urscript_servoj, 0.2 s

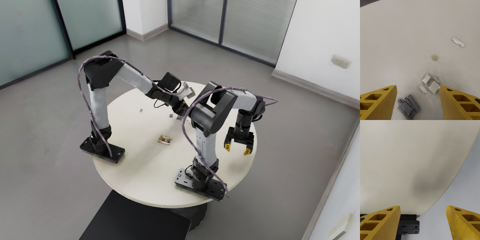R joints -25 84 52 -67 6 -27, 170 -328 80, -18 -3 -98, 5 -100 2, 56. L joints -35 99 49 5 7 8, 345 -38 75, 50 -51 -70, -72 -69 -1, 53. Camera -507 -349 877, 66 27 -70, 38 -93 0
servoj([-0.4409, 1.4616, 0.9067, -1.1696, 0.1094, -0.4774]) # right
rq_move(104) # right
servoj([-0.6167, 1.7330, 0.8606, 0.0888, 0.1300, 0.1395]) # left
rq_move(112) # left

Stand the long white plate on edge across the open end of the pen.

servoj([-0.4546, 1.4926, 0.9146, -1.1718, 0.0954, -0.4835]) # right
rq_move(103) # right
servoj([-0.6341, 1.8517, 0.9786, 0.1684, 0.2992, 0.2939]) # left
rq_move(114) # left
